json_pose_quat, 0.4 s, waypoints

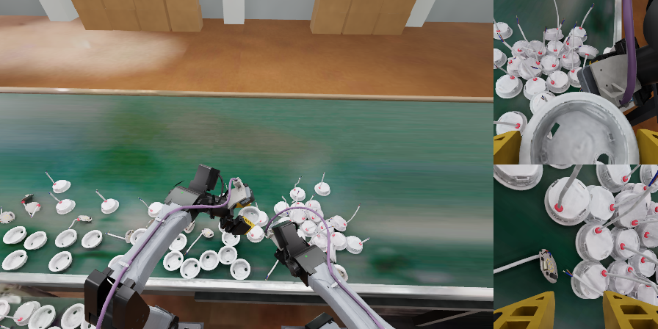R 253 -156 141, 56 -8 -82, 55 -70 45, 30. L 287 -11 282, 8 -84 -54, -97 -18 13, 73. Camera -72 -12 902, 68 2 -74, 3 -100 1
{"right": {"position": [0.253, -0.156, 0.141], "rotation": [0.151, 0.886, 0.356, 0.258], "gripper": 0.030}, "left": {"position": [0.287, -0.011, 0.282], "rotation": [0.349, 0.695, -0.536, 0.329], "gripper": 0.073}}

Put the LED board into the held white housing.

{"right": {"position": [0.250, -0.161, 0.133], "rotation": [0.138, 0.911, 0.329, 0.209]}, "left": {"position": [0.287, -0.011, 0.281], "gripper": 0.060}}
